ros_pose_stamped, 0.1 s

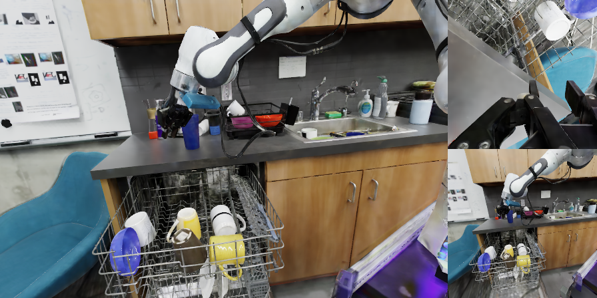R 646 379 133, 32 33 -89, -40 90 19, 36. Camera -67 573 306, 83 -47 -32, -51 -86 -7
pose: {position: {x: 0.6461, y: 0.3793, z: 0.1327}, orientation: {x: -0.184, y: 0.954, z: 0.135, w: 0.192}}
gripper: {position: 0.0356}

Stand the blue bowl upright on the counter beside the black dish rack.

pose: {position: {x: 0.6065, y: 0.4294, z: 0.0804}, orientation: {x: -0.241, y: 0.933, z: 0.217, w: 0.157}}
gripper: {position: 0.0347}
